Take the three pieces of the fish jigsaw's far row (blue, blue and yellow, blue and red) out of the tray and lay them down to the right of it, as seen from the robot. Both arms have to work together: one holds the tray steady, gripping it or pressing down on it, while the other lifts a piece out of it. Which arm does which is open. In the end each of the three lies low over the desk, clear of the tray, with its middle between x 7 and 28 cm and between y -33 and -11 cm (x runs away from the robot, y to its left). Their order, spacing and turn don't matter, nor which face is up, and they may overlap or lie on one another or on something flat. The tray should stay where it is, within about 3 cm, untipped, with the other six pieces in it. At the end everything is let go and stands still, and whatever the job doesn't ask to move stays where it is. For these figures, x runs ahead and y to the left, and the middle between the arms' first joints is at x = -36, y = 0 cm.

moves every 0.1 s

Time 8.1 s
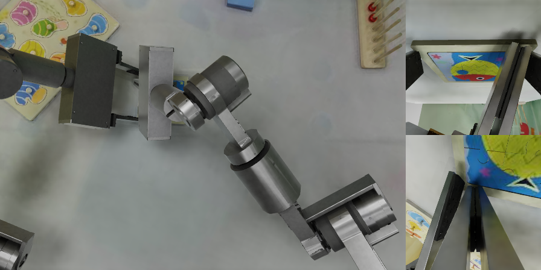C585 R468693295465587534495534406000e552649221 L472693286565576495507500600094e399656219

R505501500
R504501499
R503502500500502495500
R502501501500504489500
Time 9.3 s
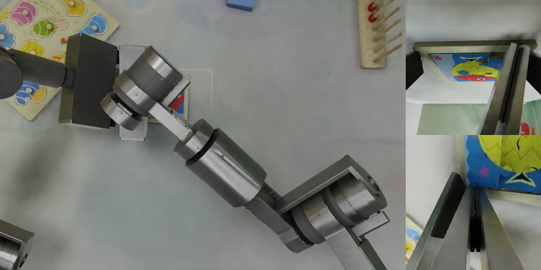C585 R469692295493594535496534406000e540632228 L472693286565576495507500600094e399656219

R501496500 L498501500
R502496500
R502496500e498503496 L499502499
R502497500e497503496 L499502499
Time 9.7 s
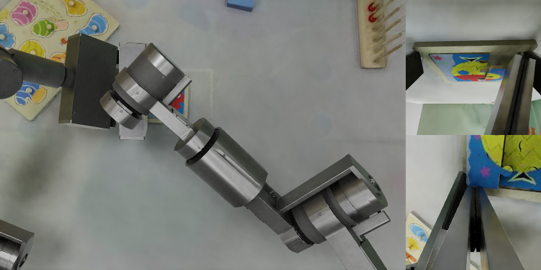C585 R469690295492593535495534406000e540632228 L472693286565576495507500600094e399656219

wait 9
L498501500
hold
L499502500
hold
R499500496500495499500
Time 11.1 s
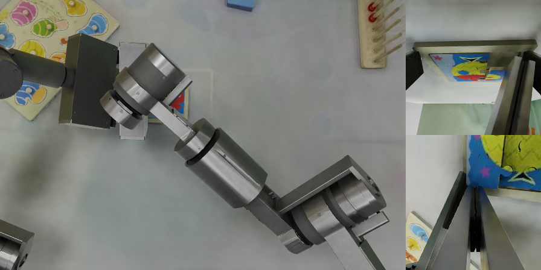C585 R469690295492593535497535406000e540632227 L472693286565576495507500600094e399656219

R498500492500490499500 L498501499
R498501490500490498500 L498501499
R499501490500490498500 L499502500e489499502
R499500489500489498500 Le487499503
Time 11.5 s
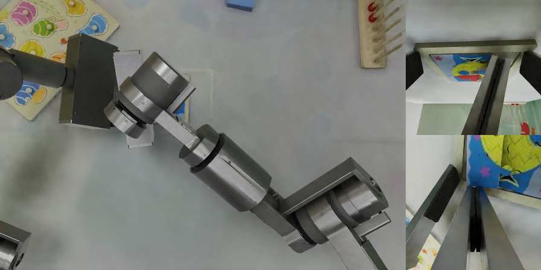C585 R469690291490594534513535407000e542635227 L472693286565576495507500600094e397656220

R499500490500490498500e502509494 L498501500
R499501490500490499500e502511493 L498501500
R500503489500489499500 L498502500
R501504489500489500500 L499501499
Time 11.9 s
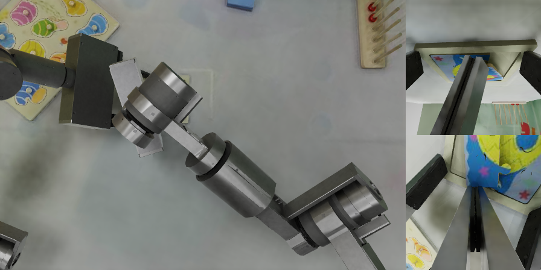C585 R469691287487594532529535411000e545639225 L472693286565576495507500600094e396655220

R501504490500489500500 L498501500e491499501
R501503490499490502500 L498502500e490499502
R501502490498491504500 L498502500
R501503493499496502500
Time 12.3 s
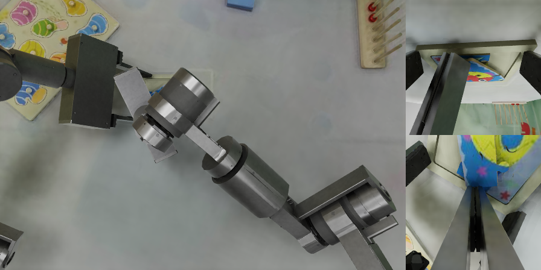C585 R470692283481594529540534415000e550643225 L472693286565576495507500600094e394655220

R500504496
R496502499 L498501499
R494501500 L499501499
R495493500 L499502500e493499501
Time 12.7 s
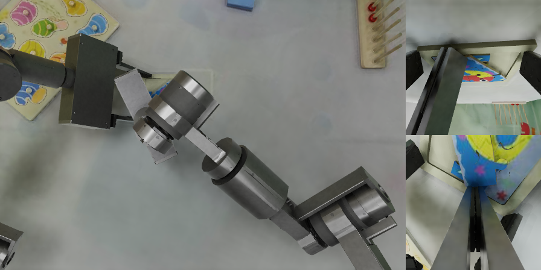C585 R470693282481594529540534415000e549643225 L472693286565576495507500600094e394655221

R498487500 L499502500e492499502
R501492501495498500514 L498501500
R504498502491496499513 L499500500
R508499503486494498528e489475513
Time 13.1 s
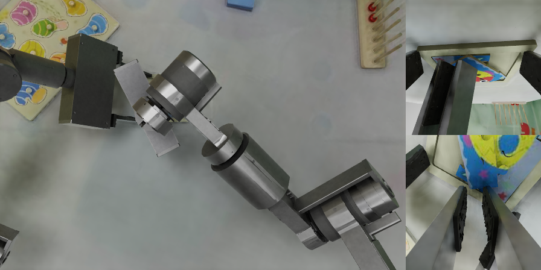C585 R472691283482597519545525414021e548638228 L472693286565576495507500600094e392654221

R510500503481492497522e484463516
R507499502484493497519
R504497502488495498512
R501498501494498499500
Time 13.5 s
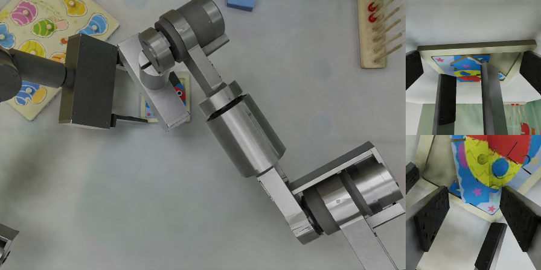C585 R476691284486599497553504415048e541625232 L472693286565576495507501600094e392654221

R498499499
hold
hold
hold
R500504499500494501500
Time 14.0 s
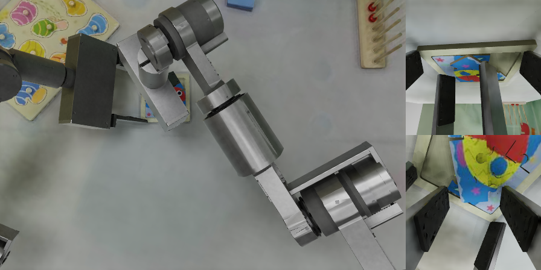C585 R475691284486599496555504417048e540624232 L472693286565576495507501600094e392654221

R502508498501488501500
R501506499501493501500
R500505500
R500504500
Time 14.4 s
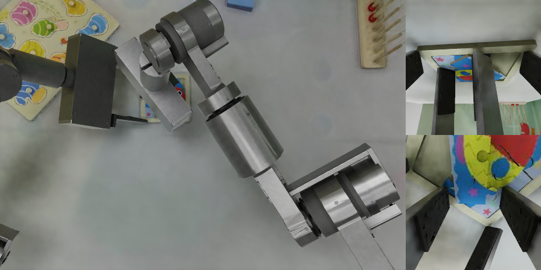C585 R475694283486599495562505422048e540625231 L472693286565576495507501600094e392654221

R500503500
R500502500500500500495
R499501500500500500495
R499500500500500500493
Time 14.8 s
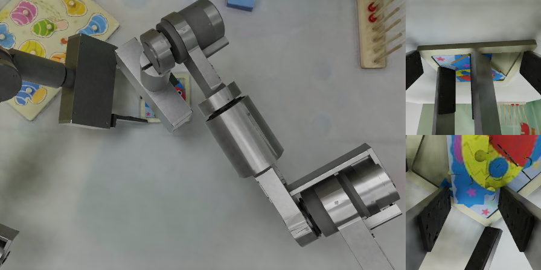C585 R475694283486599495562505422044e540625231 L472693286565576495507501600094e392654221

R499500501500500500493
R499501501500500500493
R500500501500500500493
R500500501500500500493
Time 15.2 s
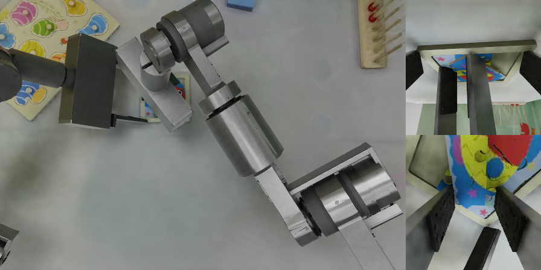C585 R475694282486599494562504421037e540625232 L472693286565576495507501600094e392654221

R499501502501500500493
R499500502501500501495
R499500501500500501495
R499501501500499500507
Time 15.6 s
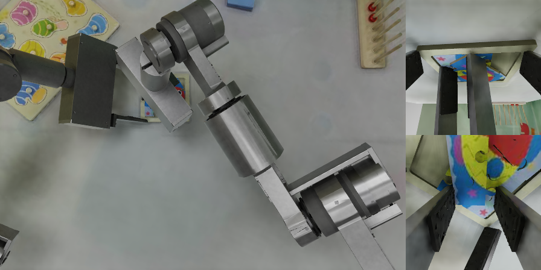C585 R475694283486599494562504421037e540625232 L472693286565576495507501600094e392654221

hold
hold
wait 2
R500497501
R500493501
